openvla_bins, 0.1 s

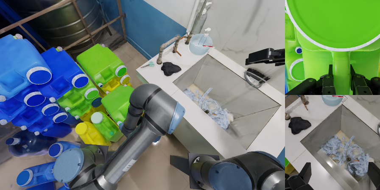R 396 -108 414, 7 -5 100, 100 5 -7, 88. L -90 140 991, -56 -39 73, 35 68 64, 24. Camera 753, -4 -41 -91

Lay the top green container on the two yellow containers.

128 128 128 128 128 128 255 129 131 132 131 126 129 0
